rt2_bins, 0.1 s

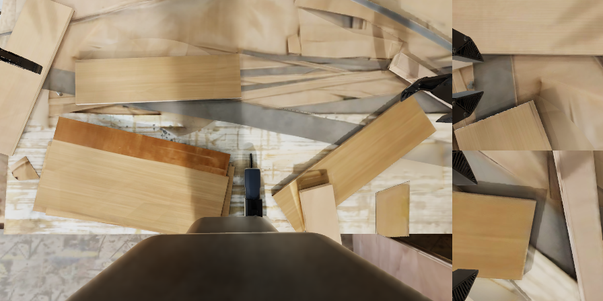R 298 -623 56, -14 -31 -94, -71 -63 31, 103. L 421 590 89, 10 9 -99, -33 -94 -12, 41. Camera 146 14 561, 5 -2 -100, 0 -100 2

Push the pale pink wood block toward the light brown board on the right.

0 129 131 115 130 127 127 0 128 128 128 128 128 128 156
